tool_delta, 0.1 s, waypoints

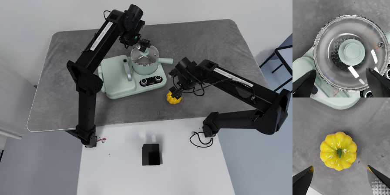R 156 693 399, -18 96 22, 77 0 64, 71. L -55 596 601, 20 91 37, 88 1 -48, 68. Camera 816, -2 89 46, 100 2 0

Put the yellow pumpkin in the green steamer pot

R499499501501498499499 L505505505498497502499
